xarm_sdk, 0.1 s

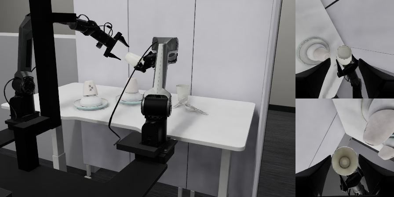R 517 8 203, 35 90 -27, -85 18 -50, 75. L 478 96 264, 68 -45 -58, 46 -37 81, 75. Camera -818 -645 426, 88 40 -27, 42 -91 1
right.set_servo_cartesian([516.7, 8.1, 203.0, -118.4, 55.3, -45.3])
right.set_gripper_position(638)
left.set_servo_cartesian([477.8, 95.6, 264.1, 125.8, -2.5, 54.8])
left.set_gripper_position(640)

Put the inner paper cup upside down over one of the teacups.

right.set_servo_cartesian([515.3, 8.6, 204.6, -117.8, 55.3, -44.7])
right.set_gripper_position(623)
left.set_servo_cartesian([477.7, 95.9, 263.9, 125.9, -2.5, 54.7])
left.set_gripper_position(632)
